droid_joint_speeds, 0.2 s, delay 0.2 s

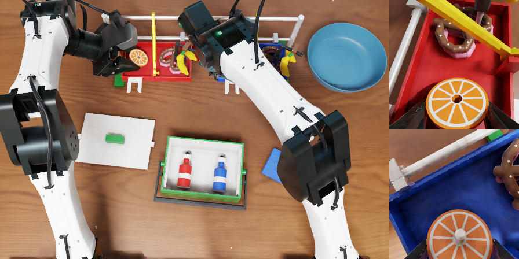R joints 34 131 122 -67 26 59, 460 -49 131, 40 -26 -88, -51 -86 3, 45. L joints 7 134 118 -73 50 86, 475 183 129, 11 -75 -66, -99 -16 2, 45. Camera 28 32 901, 33 1 -94, 1 -100 -1

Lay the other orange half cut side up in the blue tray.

[0.00, -0.01, -0.02, 0.01, -0.01, 0.00, 0.53, -0.01, 0.00, 0.00, 0.00, 0.00, -0.01, 0.53]
